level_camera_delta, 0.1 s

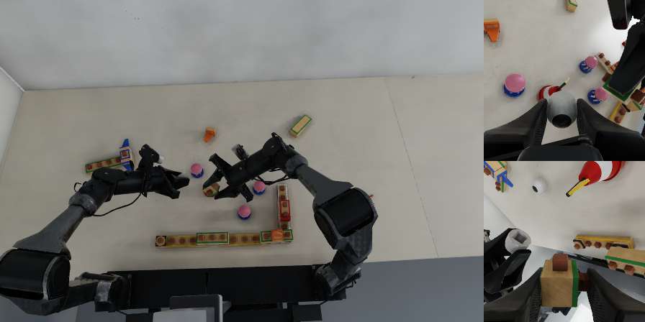R -74 844 280, -76 60 -24, 62 59 -52, 42. L -168 847 311, 69 66 31, 66 -40 -63, 30. Camera 1013, 1 92 40, 100 -1 0

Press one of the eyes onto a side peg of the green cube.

R500501500500500500458 L500500500500500501470
